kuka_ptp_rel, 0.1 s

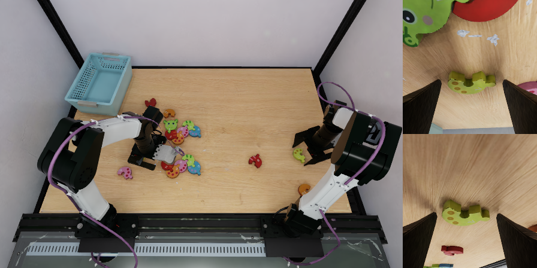R joints -25 107 63 -46 0 46, 272 -405 17, 0 0 -100, -94 -33 0, 81. L joints -24 101 54 -43 1 84, 270 225 16, 1 0 -100, -96 29 -1, 84. Camera -119 -3 849, 50 0 -86, 0 -100 0

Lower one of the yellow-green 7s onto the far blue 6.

R: PTP_REL {A1 0.01, A2 0.07, A3 0.10, A4 -0.01, A5 0.00, A6 0.00}
R: GRIP(82.0)
L: GRIP(85.7)
